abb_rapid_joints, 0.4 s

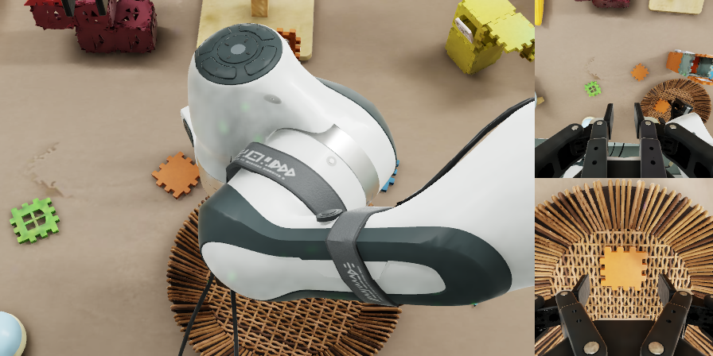R joints 11 14 37 -120 -9 129 -19, 373 34 48, -2 -2 -100, 95 -30 -1, 72. L joints -12 -3 -12 -100 -1 96 -24, 507 193 309, 1 0 -100, 5 -100 0, 28. Camera -7 2 867, 50 2 -86, 4 -100 0
T_ROB_R: MoveAbsJ [11.1,14.2,36.5,-120.0,-9.2,128.9,-18.6], vmax, fine, tool0;
T_ROB_R: g_MoveTo 71.7;
T_ROB_L: MoveAbsJ [-11.5,-3.4,-11.6,-99.8,-0.9,96.2,-24.0], vmax, fine, tool0;
T_ROB_L: g_MoveTo 27.7;

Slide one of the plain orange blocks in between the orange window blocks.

T_ROB_R: MoveAbsJ [11.9,16.6,35.7,-122.0,-11.7,134.1,-16.5], vmax, fine, tool0;
T_ROB_R: g_MoveTo 72.0;
T_ROB_L: g_MoveTo 28.2;
